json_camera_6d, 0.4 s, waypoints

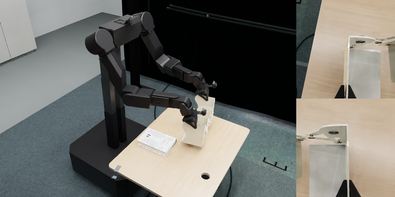R 277 168 1649, 42 83 35, -39 52 -76, 1. L 394 5 1878, 44 83 34, -39 52 -76, 2. Base. Camera 1259, 0 -83 -56
{"right": {"position": [0.277, 0.168, 1.649], "rotation": [0.819, -0.186, -0.543, -0.387, 0.520, -0.762], "gripper": 0.001}, "left": {"position": [0.394, 0.005, 1.878], "rotation": [0.808, -0.199, -0.555, -0.394, 0.518, -0.760], "gripper": 0.002}, "base": [0.000, 0.000, 0.000]}

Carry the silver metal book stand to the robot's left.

{"right": {"position": [0.280, 0.187, 1.668], "rotation": [0.824, -0.186, -0.535, -0.381, 0.517, -0.767], "gripper": 0.000}, "left": {"position": [0.396, 0.025, 1.897], "rotation": [0.803, -0.190, -0.564, -0.405, 0.520, -0.752], "gripper": 0.000}, "base": [0.000, 0.000, 0.000]}
